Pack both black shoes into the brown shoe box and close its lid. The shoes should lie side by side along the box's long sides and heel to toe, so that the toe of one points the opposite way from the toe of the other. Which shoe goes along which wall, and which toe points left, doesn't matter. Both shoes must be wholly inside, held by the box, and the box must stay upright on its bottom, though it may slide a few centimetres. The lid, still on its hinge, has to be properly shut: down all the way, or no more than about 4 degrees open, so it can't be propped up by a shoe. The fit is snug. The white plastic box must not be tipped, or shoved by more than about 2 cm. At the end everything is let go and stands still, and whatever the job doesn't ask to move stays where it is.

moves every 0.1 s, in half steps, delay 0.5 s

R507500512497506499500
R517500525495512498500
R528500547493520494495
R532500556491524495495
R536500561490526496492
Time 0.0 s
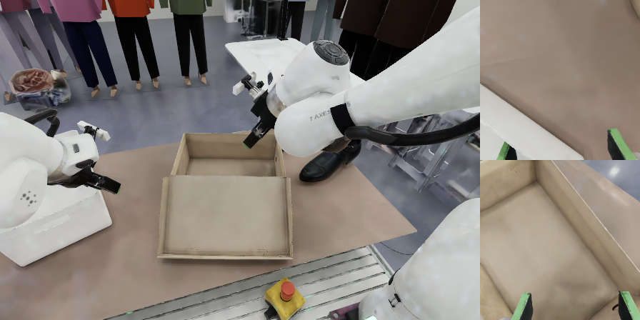C542 R511613400467585542556482581083e597513291 L407632366506589545596507474083e395515241

R536500561490526496500
R537500558490526496492
R535500559488526498500
R535500559488526498493
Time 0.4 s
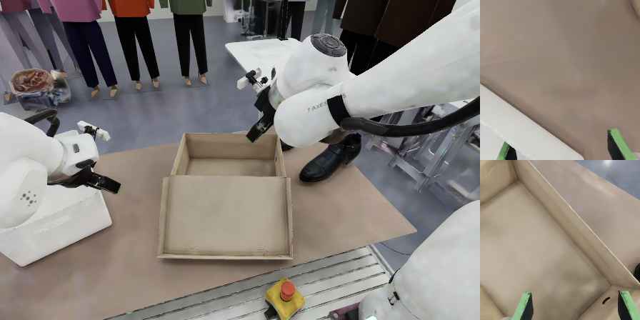C542 R516613408475587542567484573078e594513294 L407632366506589545596507474083e395515241

R536500561488528498500
R535500559488528498494
R535500559489526500500
R536498561487526501493
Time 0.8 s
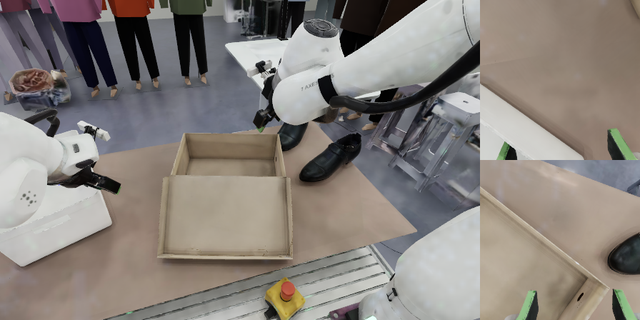C542 R525613420484591538580489559070e590513301 L407632366506589545596507474083e395515241

R535500559487528501500
R533500560488528503493
R533500560489526505500
R535500559489526505494
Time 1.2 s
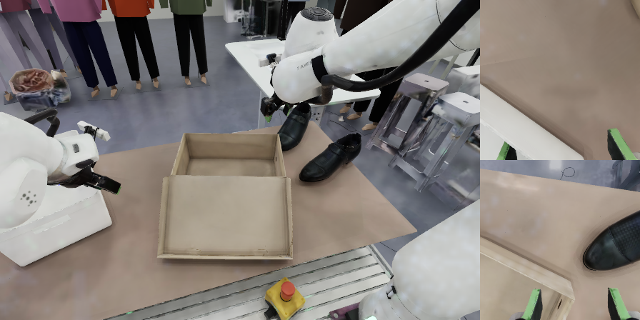C542 R533613432491594533590493542063e586514310 L407632366506589545596507474083e395515241

R535498559489528505500
R533498558489528505494
R533498560490528506500
R534498562490528506492
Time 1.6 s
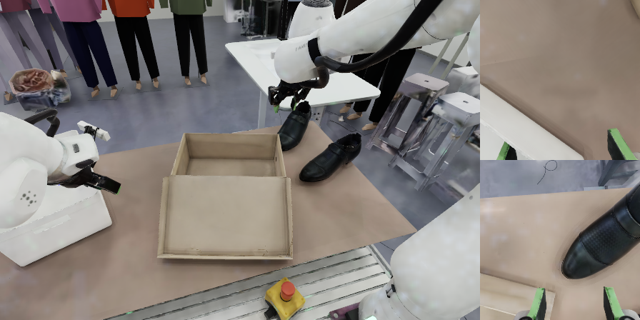C542 R541613444496596526597498523056e584516321 L407632366506589545596507474083e395515241

R533500560490526508500
R533500558490528508493
R535500559490528508500
R533502560490530508494
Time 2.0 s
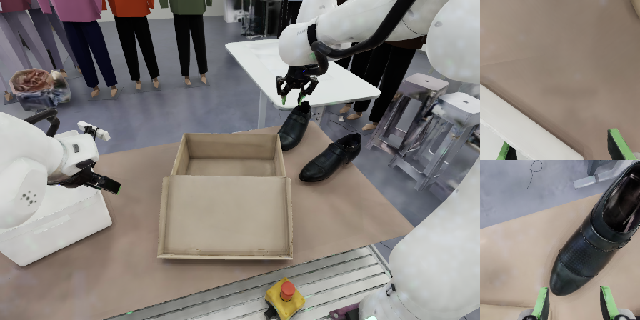C542 R549613456497598520600503501049e582520332 L407632366506589545596507474083e395515241

R529504560491530510500
R517504536496516506500
R509514527497518508500
R505522522495524509500
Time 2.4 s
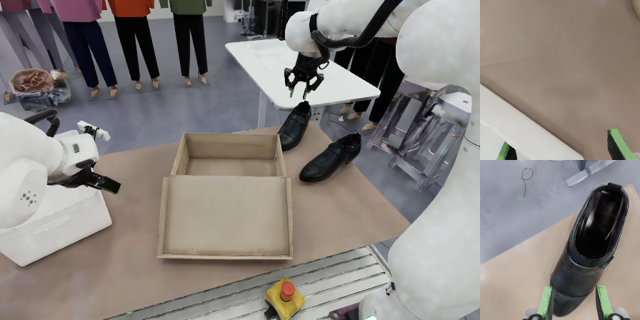C542 R557613468495599514598508480042e582526343 L407632366506589545596507474083e395515241

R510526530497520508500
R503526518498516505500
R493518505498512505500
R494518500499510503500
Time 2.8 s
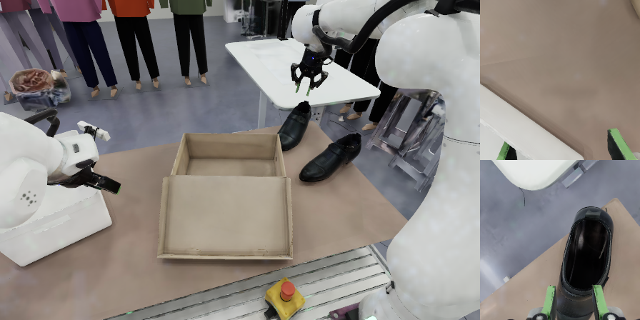C542 R561615477491599511592513462038e582533352 L407632366506589545596507474083e395515241

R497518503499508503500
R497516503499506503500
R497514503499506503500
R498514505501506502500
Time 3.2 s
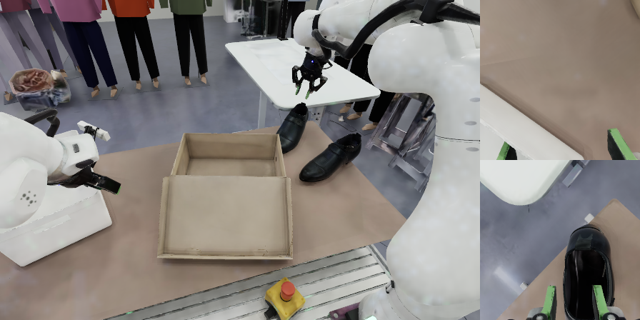C542 R562620480488599510585516450038e582536356 L407632366506589545596507474083e395515241

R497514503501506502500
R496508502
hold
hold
